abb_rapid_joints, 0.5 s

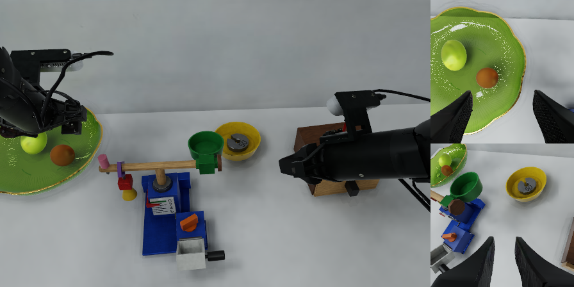R joints 16 95 -50 80 30 -73, 363 -93 122, 49 59 -64, 49 -80 -35, 22. L joints 3 103 -75 0 36 -2, 454 292 131, 50 2 -87, 3 -100 -1, 66. Camera 8 25 540, 69 0 -72, -3 -100 -3
T_ROB_R: MoveAbsJ [16.1,94.6,-49.7,80.3,29.5,-73.1], vmax, fine, tool0;
T_ROB_R: g_MoveTo 22.3;
T_ROB_L: MoveAbsJ [2.7,103.0,-74.9,0.1,36.0,-2.4], vmax, fine, tool0;
T_ROB_L: g_MoveTo 65.9;

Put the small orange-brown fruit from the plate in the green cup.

T_ROB_R: g_MoveTo 23.8;
T_ROB_L: MoveAbsJ [6.6,106.9,-71.7,-4.2,29.3,3.4], vmax, fine, tool0;
